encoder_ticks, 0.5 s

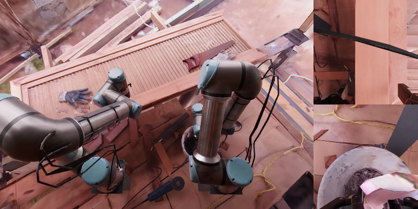R joints 85 -44 142 -173 -106 -45, 282 -271 286, -28 -25 -93, -67 74 0, 35. L joints 61 -89 133 -134 -90 36, 402 232 540, 0 0 -100, 91 42 0, 87. Camera -109 33 1491, 48 2 -88, 0 -100 -2
3018,1543,3665,85,843,1539,35,2739,1030,3565,525,1022,2457,87

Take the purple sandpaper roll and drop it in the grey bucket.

3019,1544,3665,85,842,1540,75,2739,1040,3570,509,1022,2458,88
